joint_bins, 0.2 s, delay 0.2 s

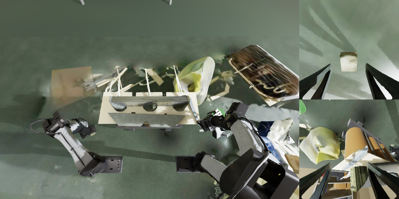R joints -33 78 37 -37 -25 118, 237 -321 454, 39 24 -89, -52 85 0, 83. L joints 51 184 96 -3 0 18, 223 521 31, -1 -1 -100, 54 -84 0, 80. Camera 57 -2 1138, 41 0 -91, -1 -100 0

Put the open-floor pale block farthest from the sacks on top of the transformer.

129 130 126 132 128 129 213 128 132 132 128 128 128 205
